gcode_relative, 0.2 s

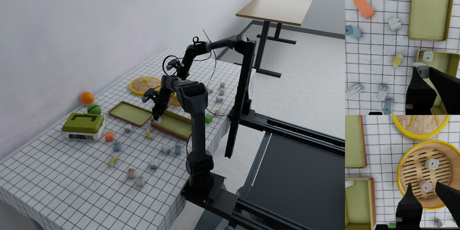R 355 -219 117, 27 -2 -96, -3 -100 1, 55. L 322 84 96, 30 3 -95, 4 -100 -2, 29. Camera -213 932 875, 37 -70 -61, -88 -47 1

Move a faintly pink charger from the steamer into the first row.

T1 G91 G1 X-10.9 Y-21.3 Z-12.4 A0.1 B-0.2 C0.0 S55.3
T2 G91 G1 X-3.5 Y-15.1 Z-10.5 A0.2 B0.2 C-2.7 S17.3
